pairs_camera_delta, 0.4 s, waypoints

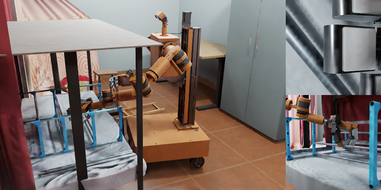R -180 -140 2565, 23 22 -95, 56 -83 -6, 114, tips -131 -31 146, -225 -161 110, -204 -194 105, -174 -219 94. L -425 186 2058, 42 79 45, -77 57 -28, 0, tips -138 68 119, -121 91 109, -66 83 91, -45 108 82. Base. Camera 964, 0 -94 -34

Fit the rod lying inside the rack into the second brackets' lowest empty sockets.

R: position x=+0 y=+0 z=+0 rotation rx=-0.1 ry=+0.0 rz=+0.0 grip=-1 thumb thumb_x=+0 thumb_y=+0 thumb_z=+0 index index_x=+0 index_y=+0 index_z=+0 middle middle_x=+0 middle_y=+0 middle_z=+0 ring ring_x=+0 ring_y=+0 ring_z=+0 | L: position x=+0 y=+0 z=+2 thumb thumb_x=-1 thumb_y=+0 thumb_z=+0 index index_x=+0 index_y=+0 index_z=+0 middle middle_x=-1 middle_y=+1 middle_z=+0 ring ring_x=+0 ring_y=+0 ring_z=+0 | base forward=+0 left=+0 turn_left=+0.0
